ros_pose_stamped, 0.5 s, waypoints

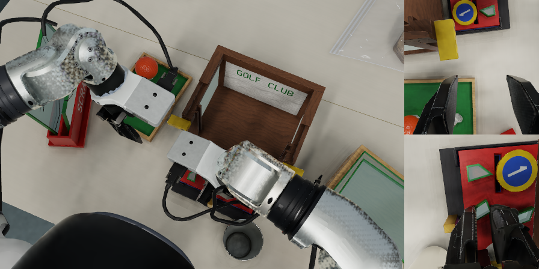R 251 24 45, 1 26 -97, 100 -3 1, 15. L 268 151 111, -3 -42 -91, -100 5 0, 46. Camera 99 -34 681, 32 17 -93, 46 -89 0
right_pose: {position: {x: 0.2515, y: 0.0240, z: 0.0450}, orientation: {x: -0.710, y: -0.692, z: -0.097, w: 0.090}}
right_gripper: {position: 0.0149}
left_pose: {position: {x: 0.2684, y: 0.1509, z: 0.1108}, orientation: {x: 0.673, y: -0.708, z: 0.147, w: 0.158}}
left_gripper: {position: 0.0461}

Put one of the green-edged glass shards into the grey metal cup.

right_pose: {position: {x: 0.2275, y: -0.0057, z: 0.1220}, orientation: {x: -0.668, y: -0.724, z: -0.117, w: 0.130}}
right_gripper: {position: 0.0091}
left_pose: {position: {x: 0.2602, y: 0.1507, z: 0.1133}, orientation: {x: 0.655, y: -0.727, z: 0.137, w: 0.155}}
left_gripper: {position: 0.0472}
